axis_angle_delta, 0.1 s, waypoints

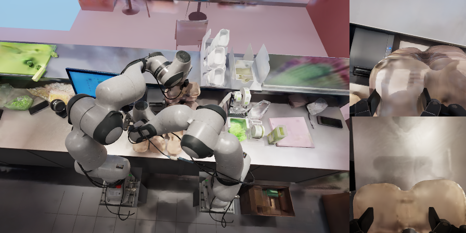R 281 219 96, -7 18 -98, 99 -7 -8, 83. L 517 -8 315, 21 10 -97, 21 -98 -5, 66. Camera -180 -33 1250, 47 2 -88, 6 -100 2

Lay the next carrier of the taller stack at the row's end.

right position: -1.6 -6.1 6.0; rotation: 0.87 0.35 -0.35 14.3; gripper: 8.2
left position: -2.1 1.9 6.0; rotation: -0.76 -0.27 -0.59 13.3; gripper: 6.6
